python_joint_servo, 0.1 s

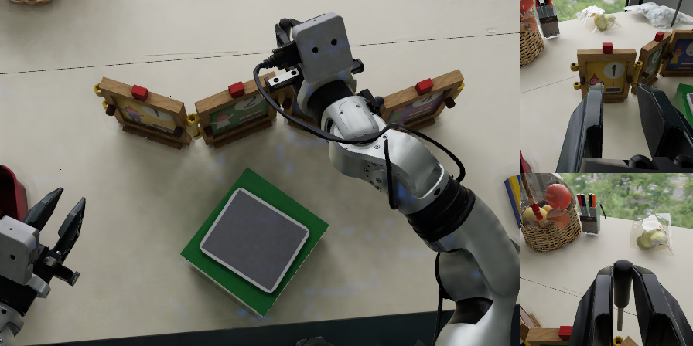R joints -75 -38 38 7 79 38 -31, 450 -36 252, 90 35 -25, 36 -93 0, 13. L joints 19 57 37 -34 -66 28 -19, 280 217 200, 87 -44 -20, -45 -89 1, 25. Camera 85 14 946, 28 -2 -96, -6 -100 0
right.servo_j([-1.306, -0.668, 0.658, 0.126, 1.379, 0.660, -0.543])
right.gripper.move(0.013)
left.servo_j([0.328, 1.001, 0.647, -0.586, -1.147, 0.486, -0.327])
left.gripper.move(0.025)

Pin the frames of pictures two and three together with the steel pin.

right.servo_j([-1.270, -0.667, 0.672, 0.119, 1.357, 0.637, -0.526])
right.gripper.move(0.000)
